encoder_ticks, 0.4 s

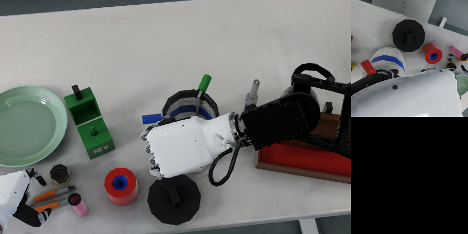R joints 88 -18 -8 75 -135 -20 28, 377 41 179, 14 15 -98, -32 94 10, 44, tips -27 111 189, -31 177 207, -38 125 157, -59 130 148, -79 136 140. L joints -12 48 -37 -92 93 11 20, 372 300 36, 12 -52 -85, 98 21 1, 50, tips 9 107 196, 10 190 202, 23 127 151, 45 133 145, 66 138 140. Camera 82 64 888, 47 -4 -88, -8 -100 0
3044,1848,1955,2906,517,1826,2368,44,-27,111,189,-31,177,207,-38,125,157,-59,130,148,-79,136,140,1907,2599,1633,1003,3105,2172,2272,50,9,107,196,10,190,202,23,127,151,45,133,145,66,138,140

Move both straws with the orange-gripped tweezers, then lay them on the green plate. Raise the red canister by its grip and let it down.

3228,1889,1774,2932,436,1809,2390,43,-27,110,189,-31,177,207,-38,125,157,-59,130,148,-79,136,140,1907,2599,1633,1003,3105,2172,2272,56,9,108,196,10,189,202,23,127,151,45,133,145,66,138,140
